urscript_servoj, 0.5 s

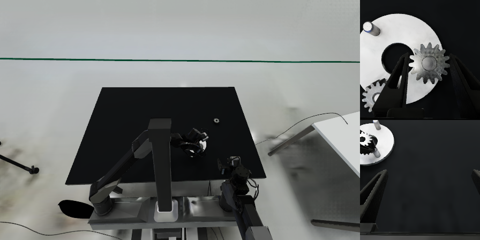R joints -1 1 -1 0 -2 0, 144 -339 133, 89 -3 -45, -3 -100 2, 94. L joints -70 137 -114 13 21 14, 265 -208 54, 29 -56 -77, -90 -44 -1, 42. Camera -128 -49 930, 56 -3 -82, -3 -100 2
servoj([-0.0201, 0.0242, -0.0200, 0.0081, -0.0273, -0.0068]) # right
rq_move(0) # right
servoj([-1.2298, 2.3966, -1.9965, 0.2353, 0.3747, 0.2479]) # left
rq_move(140) # left

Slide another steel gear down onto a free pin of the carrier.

servoj([-1.2462, 2.4124, -2.0423, 0.2291, 0.3615, 0.2584]) # left
rq_move(177) # left
